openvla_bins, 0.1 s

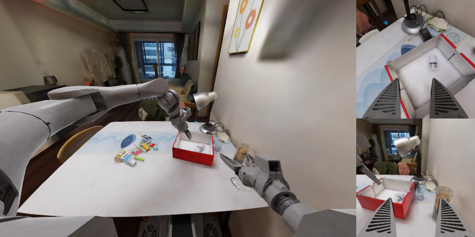R 281 185 499, 0 -16 99, 100 -1 0, 119. L 51 117 703, 27 60 75, 69 42 -58, 84. Base. Camera 614, 1 -87 -50

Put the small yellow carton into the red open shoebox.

128 128 128 128 128 128 252 117 126 129 127 127 127 180 128 128 128
